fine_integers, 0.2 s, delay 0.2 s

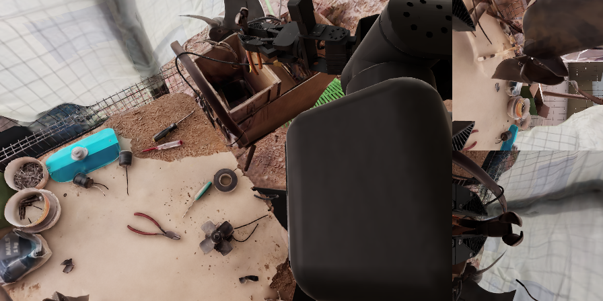R 201 -489 236, 80 -44 -41, -45 -89 7, 26. L 267 220 187, 96 -14 -25, -14 -99 1, 108. Camera 182 52 816, 5 -35 -94, -99 -13 0
20059,-48868,23553,23460,-5091,14951,2573,26707,21999,18654,24064,-1622,18622,10800

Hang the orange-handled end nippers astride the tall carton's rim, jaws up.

17763,-53587,20869,20487,-6657,15727,0,26707,21999,18654,24064,-1623,18622,10800
